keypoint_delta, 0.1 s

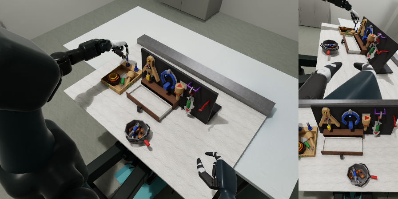R 186 685 306, -46 33 83, 80 -26 54, 24, tips -6 70 200, 0 112 197, -12 80 139, -35 88 135, -57 99 133. L -133 809 1008, 50 86 -11, 21 0 98, 13, tips -15 91 187, -7 157 172, 5 111 123, 28 117 119, 51 127 115. Camera 942, 0 77 63, 100 0 0

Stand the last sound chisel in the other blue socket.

R500500500495501497504498503t500500500i500499500r500500500 L501504505498499489503500514t500500500i500500500
